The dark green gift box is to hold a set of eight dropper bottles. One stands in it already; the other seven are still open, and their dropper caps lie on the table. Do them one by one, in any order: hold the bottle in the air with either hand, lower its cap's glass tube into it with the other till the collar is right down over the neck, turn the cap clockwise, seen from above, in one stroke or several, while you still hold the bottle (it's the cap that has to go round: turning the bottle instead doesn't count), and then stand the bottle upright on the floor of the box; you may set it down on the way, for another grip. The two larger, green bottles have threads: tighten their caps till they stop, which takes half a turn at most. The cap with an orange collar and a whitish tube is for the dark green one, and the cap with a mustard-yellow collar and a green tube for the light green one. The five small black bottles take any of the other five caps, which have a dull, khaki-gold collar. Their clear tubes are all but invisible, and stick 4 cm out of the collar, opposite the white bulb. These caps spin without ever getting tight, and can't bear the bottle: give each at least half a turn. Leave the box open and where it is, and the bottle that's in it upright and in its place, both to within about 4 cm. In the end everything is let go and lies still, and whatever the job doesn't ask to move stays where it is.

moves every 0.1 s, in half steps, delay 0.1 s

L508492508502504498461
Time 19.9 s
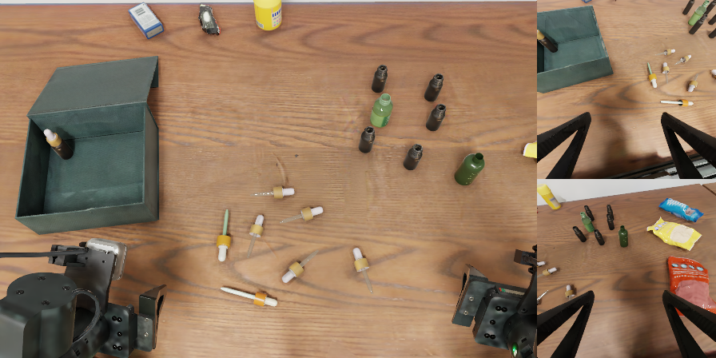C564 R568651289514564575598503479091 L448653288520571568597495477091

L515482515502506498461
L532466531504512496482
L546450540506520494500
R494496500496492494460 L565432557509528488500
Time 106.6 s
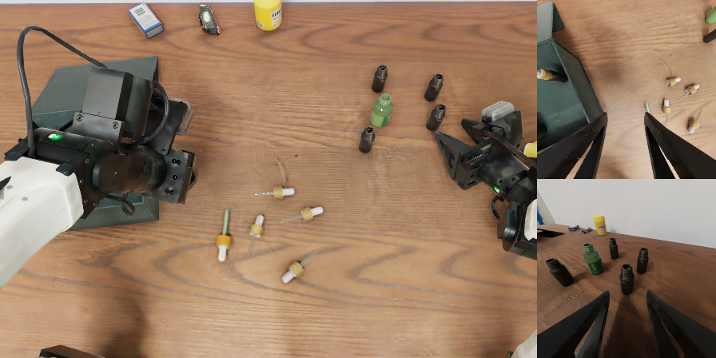C564 R568672356456527586589502545049 L463653326522588542593494465048

L600516413529536485500
L592524415527532485500
L584530420525528487500
L579532426525526489500
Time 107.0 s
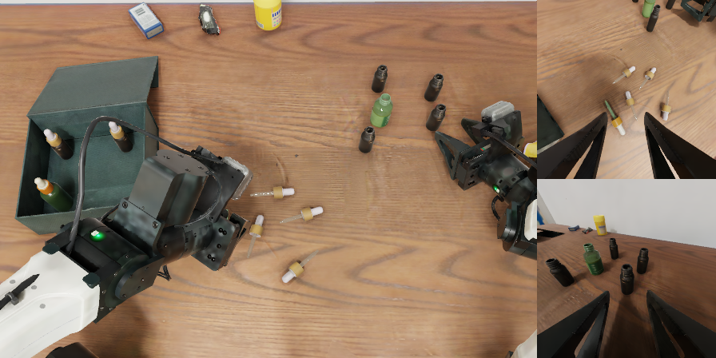C564 R568672356456527586589502545049 L485659308544576548578494437048

L575532430526522491500
L559532445522516493500
L544536456518510495500
L519536479510502500500
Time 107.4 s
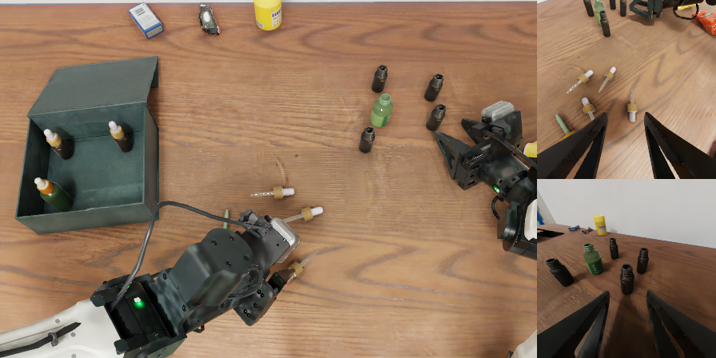C564 R568672356456527586589502545049 L499665296558566548565498424048

L502532496506496502500
L496514508504492500500
L496502508504494500500
L500492508504496498500
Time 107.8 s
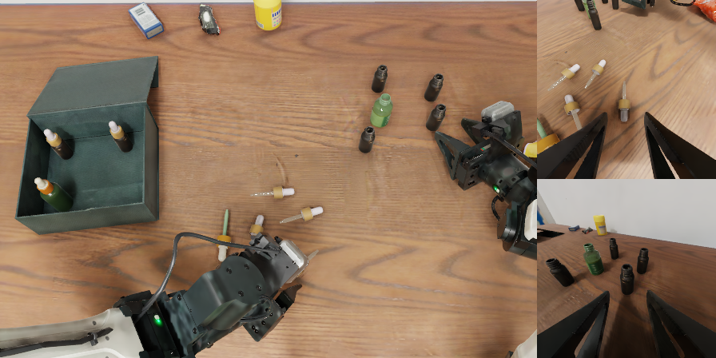C564 R568672356456527586589502545049 L499671295557566549565500424048

L500490506
L500490506
L502490506
L502488506
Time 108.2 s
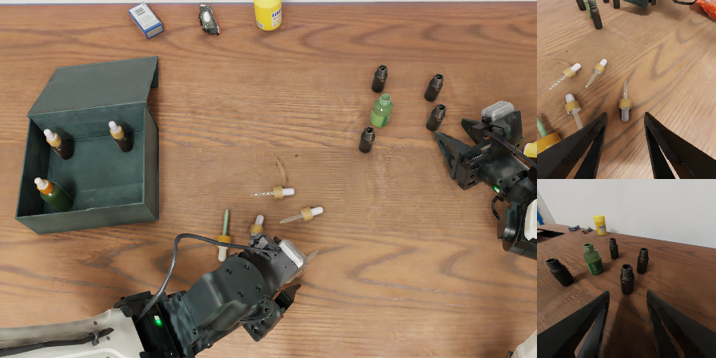C564 R568672356456527586589502545049 L499671295556566549565501424048

L502488506
L504488504
L504492502
L502496502
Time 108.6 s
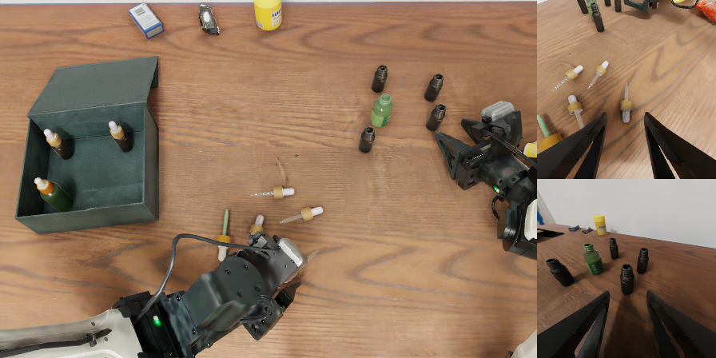C564 R568672356456527586589502545049 L499670295557565550566501425048

L502496502
L502496502
hold
hold
hold
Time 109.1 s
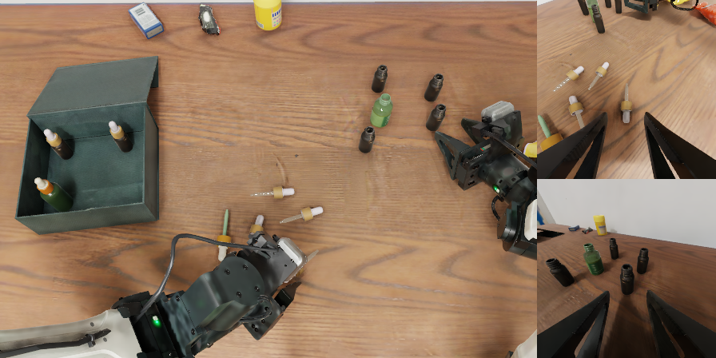C564 R568672356456527586589502545049 L499669295557565551566501425048

R494508508 L506510504
R489516519 L508520506
R481526529 L512540509
R482530537 L510556510
R488524541498506500500 L506558508494502506500
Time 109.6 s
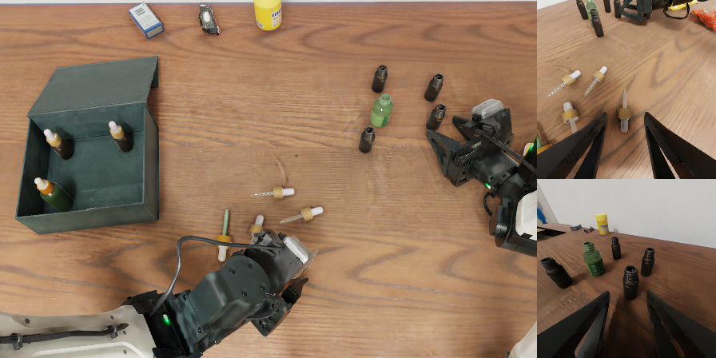C564 R564675360453526584588501548049 L503672297559562552566500425048

R492518538498508500500 L506552508494502506500
R501508526498508500500 L504530506
R507506514498508500500 L506516502
R510506506498508500500 L508504502
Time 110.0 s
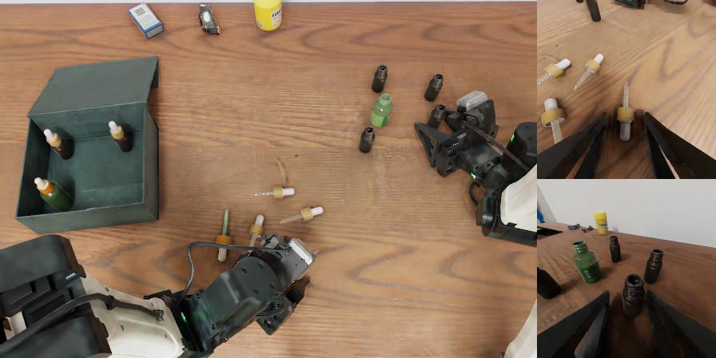C564 R561676365454526585588501548049 L502679298556565551567501426048

R510508502496506500500 L508502502
R508506502498506500500 L508502502
R508504502 L508502502
R506504502 L506502500
